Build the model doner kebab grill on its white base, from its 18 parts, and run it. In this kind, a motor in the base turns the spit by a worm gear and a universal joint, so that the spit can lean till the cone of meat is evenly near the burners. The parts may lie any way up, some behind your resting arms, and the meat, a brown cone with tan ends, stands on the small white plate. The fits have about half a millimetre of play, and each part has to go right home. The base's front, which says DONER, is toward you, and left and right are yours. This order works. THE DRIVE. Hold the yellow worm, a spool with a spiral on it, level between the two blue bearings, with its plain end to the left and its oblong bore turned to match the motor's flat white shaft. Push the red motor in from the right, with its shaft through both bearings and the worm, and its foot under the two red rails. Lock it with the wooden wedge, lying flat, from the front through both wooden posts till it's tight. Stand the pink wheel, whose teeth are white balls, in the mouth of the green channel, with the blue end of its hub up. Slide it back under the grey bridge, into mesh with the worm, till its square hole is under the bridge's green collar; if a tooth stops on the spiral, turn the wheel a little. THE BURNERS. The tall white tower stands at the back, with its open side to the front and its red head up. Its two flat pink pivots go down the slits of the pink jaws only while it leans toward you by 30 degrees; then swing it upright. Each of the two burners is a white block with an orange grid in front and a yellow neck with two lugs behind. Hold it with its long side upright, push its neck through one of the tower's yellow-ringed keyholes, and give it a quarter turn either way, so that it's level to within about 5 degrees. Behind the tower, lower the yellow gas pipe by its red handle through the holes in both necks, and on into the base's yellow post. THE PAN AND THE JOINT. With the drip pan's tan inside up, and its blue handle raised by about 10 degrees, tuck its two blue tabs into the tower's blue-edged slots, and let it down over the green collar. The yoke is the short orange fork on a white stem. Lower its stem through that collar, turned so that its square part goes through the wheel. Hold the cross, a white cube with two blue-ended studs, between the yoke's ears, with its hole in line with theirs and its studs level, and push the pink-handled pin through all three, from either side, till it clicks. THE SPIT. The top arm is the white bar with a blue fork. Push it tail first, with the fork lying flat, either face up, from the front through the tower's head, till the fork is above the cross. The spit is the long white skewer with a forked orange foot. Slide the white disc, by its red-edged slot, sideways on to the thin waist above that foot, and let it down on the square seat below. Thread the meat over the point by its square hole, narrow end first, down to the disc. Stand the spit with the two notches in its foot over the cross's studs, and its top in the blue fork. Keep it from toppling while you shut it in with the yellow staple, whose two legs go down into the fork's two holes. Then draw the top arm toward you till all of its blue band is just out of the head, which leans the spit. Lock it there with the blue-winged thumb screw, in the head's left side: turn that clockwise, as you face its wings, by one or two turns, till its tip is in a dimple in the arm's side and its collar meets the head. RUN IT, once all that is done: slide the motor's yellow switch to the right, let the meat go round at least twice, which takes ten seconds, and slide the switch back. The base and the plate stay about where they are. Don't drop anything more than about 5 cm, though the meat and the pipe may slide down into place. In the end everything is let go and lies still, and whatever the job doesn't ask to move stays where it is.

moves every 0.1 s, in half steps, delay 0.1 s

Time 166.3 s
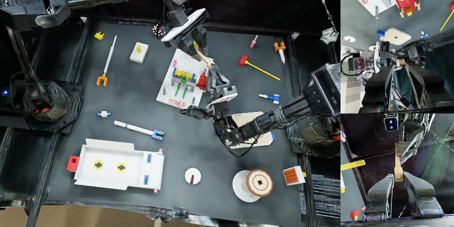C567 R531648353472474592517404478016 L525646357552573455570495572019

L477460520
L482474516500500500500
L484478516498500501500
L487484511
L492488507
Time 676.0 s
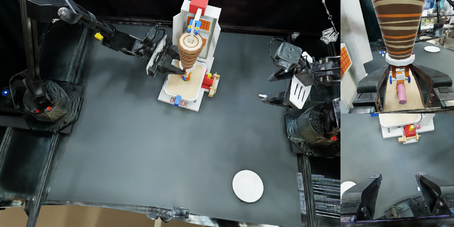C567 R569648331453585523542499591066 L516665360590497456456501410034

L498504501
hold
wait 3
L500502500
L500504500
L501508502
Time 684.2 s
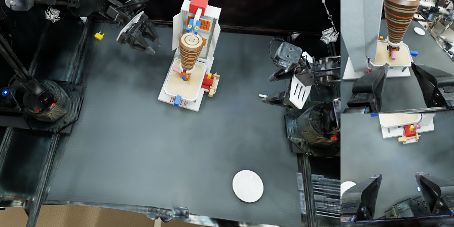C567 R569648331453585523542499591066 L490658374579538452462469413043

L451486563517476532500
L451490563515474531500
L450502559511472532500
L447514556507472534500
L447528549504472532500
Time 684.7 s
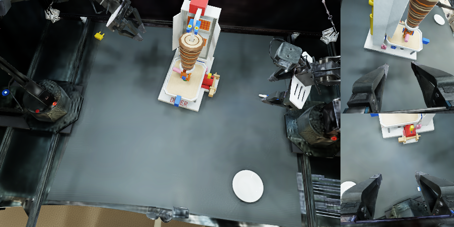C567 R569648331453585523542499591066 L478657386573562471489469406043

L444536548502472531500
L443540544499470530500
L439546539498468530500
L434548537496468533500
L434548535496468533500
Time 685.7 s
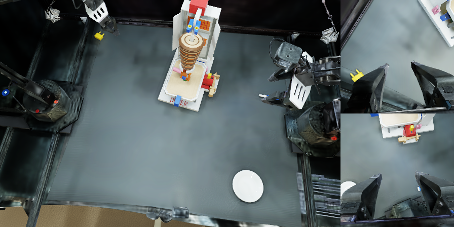C567 R569648331453585523542499591066 L450671403544590501550476417043

L425534534504464526500
L424530536506466525500
L427528535508466523500
L451522523505480515500
L458518520506484513500
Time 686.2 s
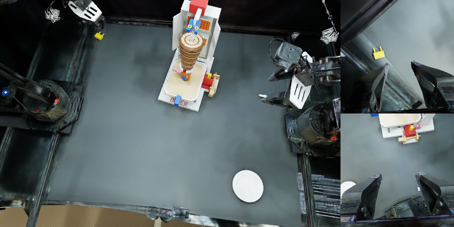C567 R569648331453585523542499591066 L434676410526596514575489434043

L460518518504482513500
L458518520504480513500
L471514514503488509500
L480520511503494508500
L490526508
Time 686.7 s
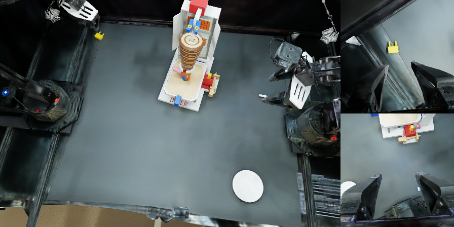C567 R569648331453585523542499591066 L426678414517596520583497445043

L494528508
L496530508499498503500
L496530506
L496530506499498504500
L497530505
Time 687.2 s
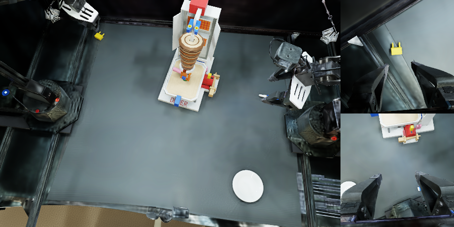C567 R569648331453585523542499591066 L425681415516596522584499446043

L497526503
L498520501
L498516501
L499516498
L500514500
L499516498
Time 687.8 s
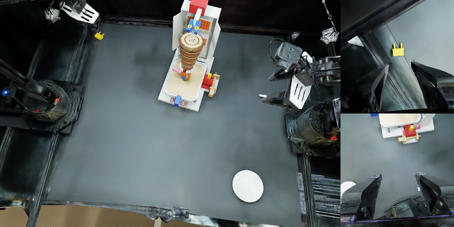C567 R569648331453585523542499591066 L425683416515596523585499447043

L500512500
L500506500
hold
hold
hold
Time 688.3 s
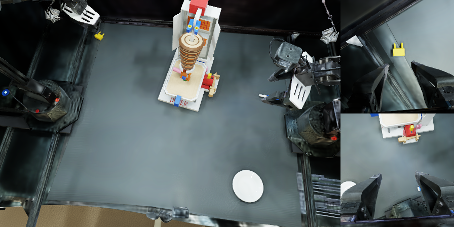C567 R569648331453585523542499591066 L424684416514597522585500447043

hold
L503520503500500500511
L507536508500500500511
L507542508500500500506
L507536508
L508530506
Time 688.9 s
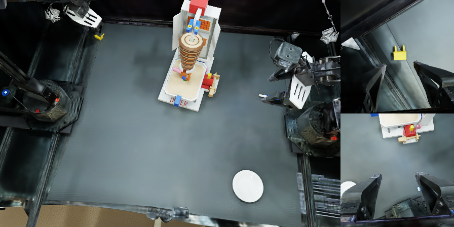C567 R569648331453585523542499591066 L425690417514597522585500447053

L508526504
L507520502
L506518500
L506514500
L506514500
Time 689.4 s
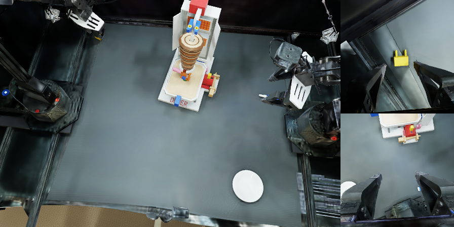C567 R569648331453585523542499591066 L425695419513597522585500448053

L507516502
L504510501
L506506498
L506500498
L503500497
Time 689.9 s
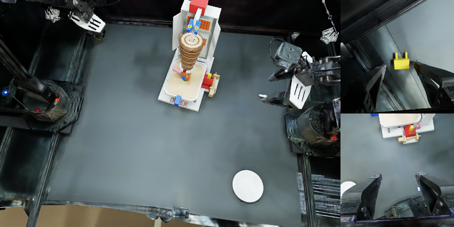C567 R569648331453585523542499591066 L426697419514597522585500448053

L506500498
hold
hold
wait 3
L500498500500500500460
L499500498498500501460
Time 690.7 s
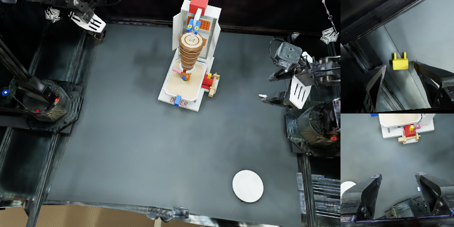C567 R569648331453585523542499591066 L426697419514597522585500448047

L500500500498500501460
L500500500500500500471
L500498500500500500472
L501498502500500500472
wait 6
L508458512506506500490
L513416521511510501490
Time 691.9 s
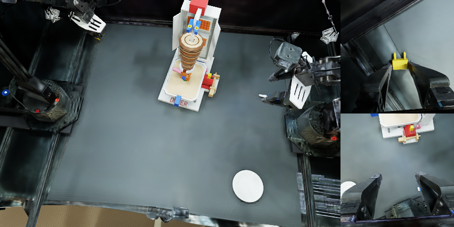C567 R569648331453585523542499591066 L426697418514597521585499447029

L529404530516522505490
L537418536518532509490
L544434532518538511490
L546436529518538511490
L549436528518538511490
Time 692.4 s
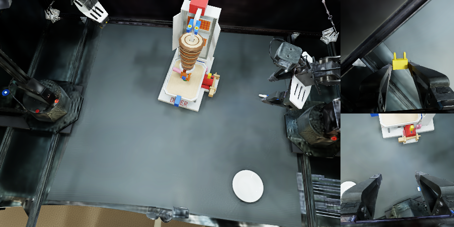C567 R569648331453585523542499591066 L433683423513596526572509432029

L552436529521538512490
L554434528521538512490
L555432526521538512490
L556430523523538513490
L556428521523536513490
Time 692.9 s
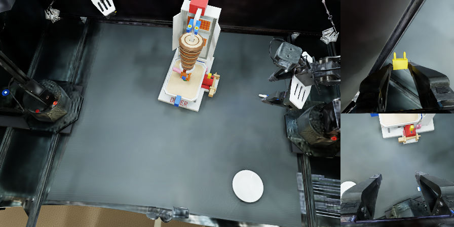C567 R569648331453585523542499591066 L444671428512593534547525415029

L559422518525536513490
L561416518525536513490
L562408515527536512490
L561404513527534510490
L561398507528534509490
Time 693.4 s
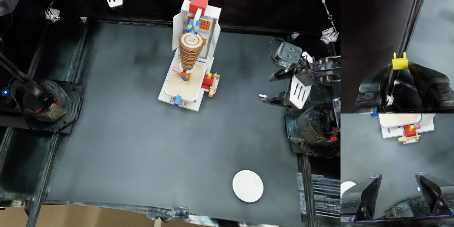C567 R569648331453585523542499591066 L456657430513588545518543411029

L561394505531534511490
L561388499531534511490
L559382495533530510490
L557376487533530510490
L558372483535530509490
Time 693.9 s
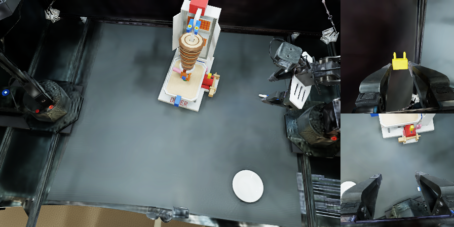C567 R569648331453585523542499591066 L470638430517580558489560421029

L556372477535528509490
L552370472535528509490
L549386465534528512490
L545400459530526515490
L540432457526524521490
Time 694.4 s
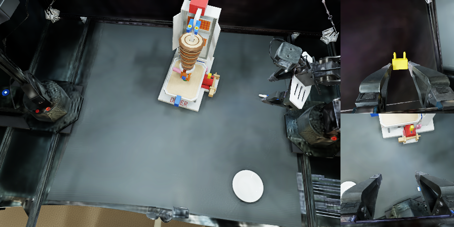C567 R569648331453585523542499591066 L482616424523568570463572442029

L542456456523524526490
L540480457522522528490
L540492457521520531490
L540496455521520531490
L539496453519520532490
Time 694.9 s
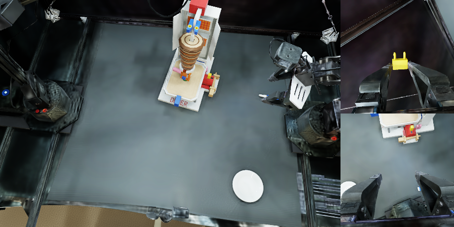C567 R569648331453585523542499591066 L491611413522562576437568462029

L539494451521520531490
L538494449521520531490
L537490447523520530490
L536488444524520528490
L535486442526520527490
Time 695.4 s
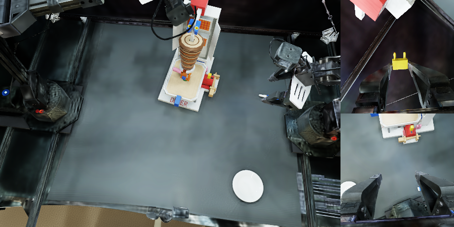C567 R569648331453585523542499591066 L500613401519556581416552483029

L535486440527520529490
L533486436527520529490
L532484432528520527490
L531482428530518526490
L530478427530518526490
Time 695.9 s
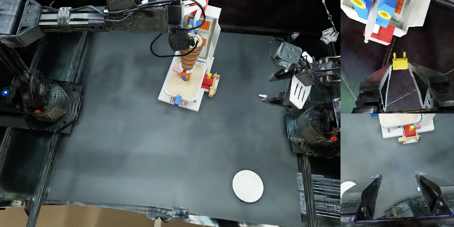C567 R569648331453585523542499591066 L507613387520546587405531506029

L528478425529518524490
L525478428530516521490
L516480453521512512490
L511482458520510510490
L509480463520508508490
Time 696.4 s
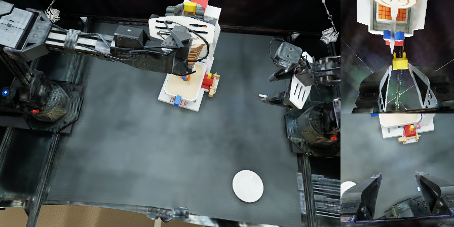C567 R569648331453585523542499591066 L513611371525533591403510523029

L507484464518506511490
L508488466515506508490
L505494484511504503490
L504500501508502499490
L504506505506502500490
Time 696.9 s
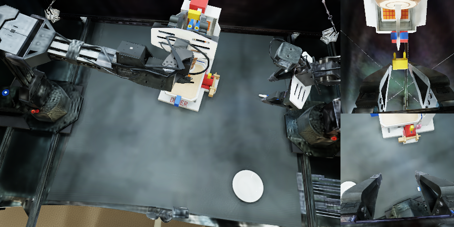C567 R569648331453585523542499591066 L515611364528527592404501528029

L503510508
L503510509506500500490
L501510510
L503508508
L499502509
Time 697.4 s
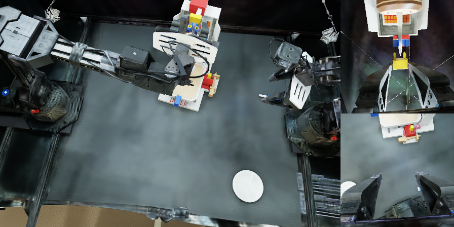C567 R569648331453585523542499591066 L516614364528525593404499529029

L499498509
L497494509
L497494509
L496496512
L497494509
L497494509
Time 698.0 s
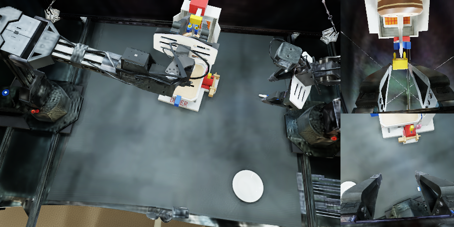C567 R569648331453585523542499591066 L517615364528525593404499530029

L498496507
L497496503
L499496503
L498496501
hold
L498496501
hold
L498496501
hold
L497502499500502500490
L494506500500504500490
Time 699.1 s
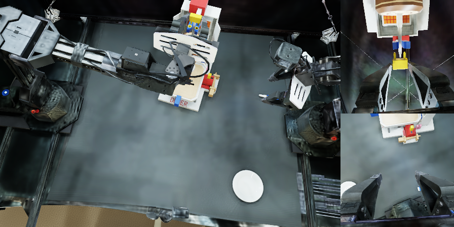C567 R569648331453585523542499591066 L516615365528524593404499529029

L496506501
hold
hold
hold
hold
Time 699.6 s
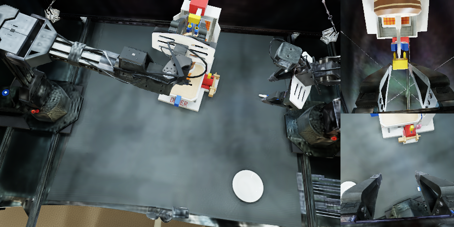C567 R569648331453585523542499591066 L516615366530524593405499530029

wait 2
L499504498
L499508498
L502510499
L502512499
L502512499
L502512499
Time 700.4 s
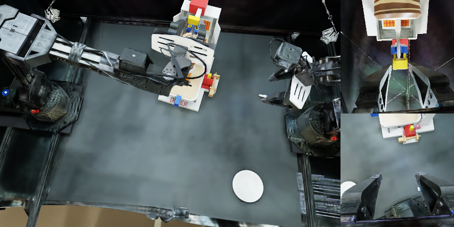C567 R569648331453585523542499591066 L516617366530524593405500530029

L502510499
L500510500
L502512499
L502512499
L502512499
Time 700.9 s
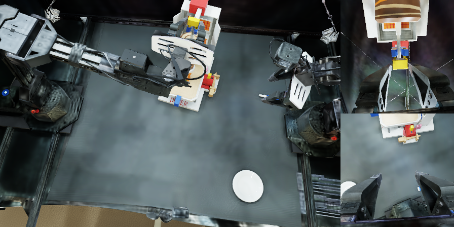C567 R569648331453585523542499591066 L516618366530524592405500531029

L504514499
L504512499
L504512499
L502512499
L504510499
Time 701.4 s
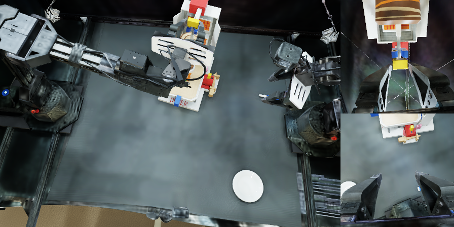C567 R569648331453585523542499591066 L515619366530524592405501531029

L504512499
L504508499
L504506499
L502504499
hold
hold
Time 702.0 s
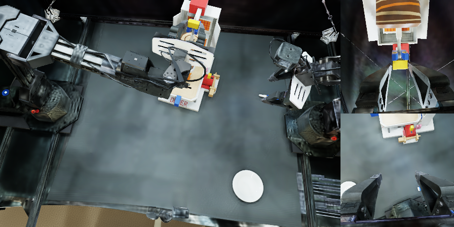C567 R569648331453585523542499591066 L516620366530524592405500531029

hold
L498500494
L496500489502500499490
L496500489
L497498484504500499490
L497500480
L498498482
L499502485
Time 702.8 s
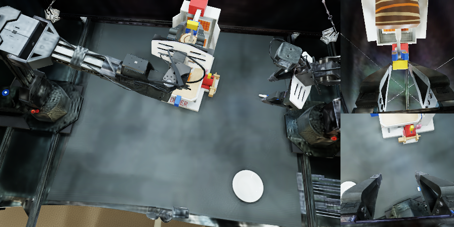C567 R569648331453585523542499591066 L515620364529522593404500530029

L500502487
L499500490
L501502489
L501500489
L501500489
L499500490
L499500492
L499500485
L499502479503502501490
L499500479
L499502477
L496502474
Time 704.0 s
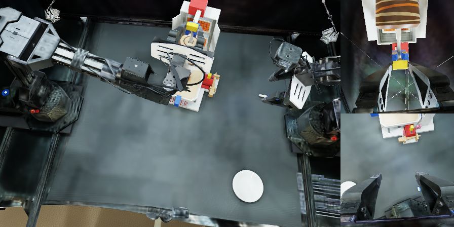C567 R569648331453585523542499591066 L515620363529521594404499530029

L497500478
L497500486
L496500493
L497500492
L497500491
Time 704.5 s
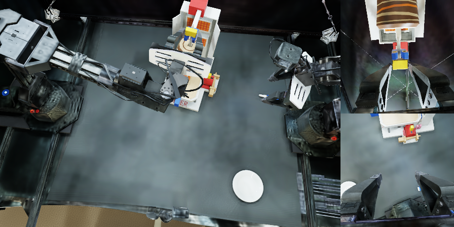C567 R569648331453585523542499591066 L514620359529520593405499530029

L498500488
L498500488
L498502488
L497502486
L497502486
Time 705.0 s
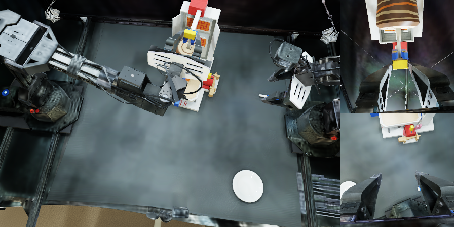C567 R569648331453585523542499591066 L513620357529520594405499530029

L497502484
L496502482
L498502482
L496504476
L496502470
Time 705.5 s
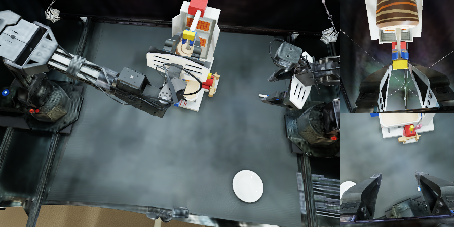C567 R569648331453585523542499591066 L512620356528520594404499529029

L496502470
L496502470
L496502474
L498502488
L499504485
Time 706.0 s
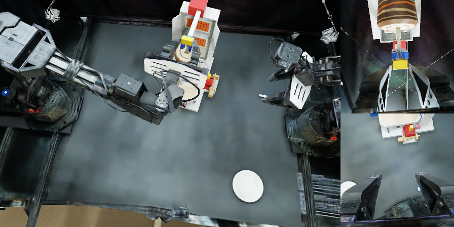C567 R569648331453585523542499591066 L511620352529520594405499530029

L499502484
L499502484
L500502487
L502502487
L502502487
L502502487
L502502487
L502502487
L502500487
L502502487
L501502485
L502502487
L503502484
L502502487
L503502484
L502502480
L502502480
L501502478496504499490
L501502478
L501502478
L501502478
L501502478
L501502478
L501502478
L501502478
L501502478
L503500478
L503498478
L502498476
L502498474
